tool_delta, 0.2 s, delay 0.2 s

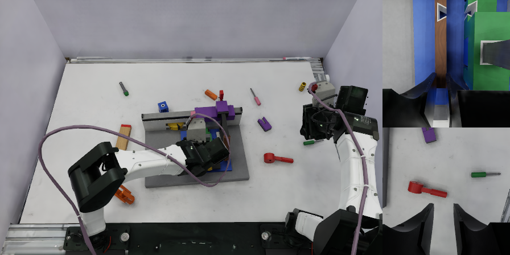R 356 754 449, -14 77 62, 98 1 21, 26. L 6 884 421, -6 71 70, 100 1 7, 13. Camera 954, 0 86 52, 100 0 0

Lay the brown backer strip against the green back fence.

R500500500500500500501 L499501504500501500487
